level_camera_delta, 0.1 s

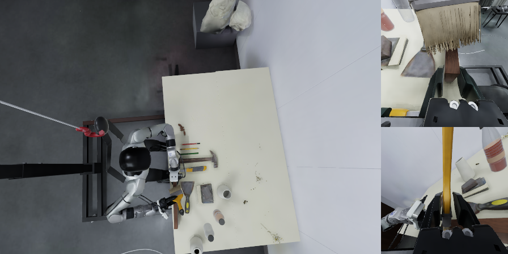R -71 1208 -196, 93 0 38, 29 65 -70, 19. L -87 1307 -124, 4 51 -86, -100 0 -4, 22. Camera 1360, 1 98 19, 100 -1 0

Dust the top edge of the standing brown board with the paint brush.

R499519497499501500481 L500500500500500500478
